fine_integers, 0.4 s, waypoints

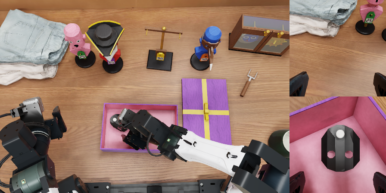R 213 79 68, 34 57 -75, 86 -50 1, 73. L 234 321 203, 81 15 -57, 19 -98 1, 72. Camera 34 33 899, 33 -1 -94, -2 -100 0
21276,7882,6766,-23030,-13261,-8687,7280,23361,32066,20301,-27037,-2664,-14139,7197

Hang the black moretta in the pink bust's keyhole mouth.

21797,8720,7180,-22826,-13217,-8698,7399,23362,32066,20298,-27038,-2665,-14138,7222
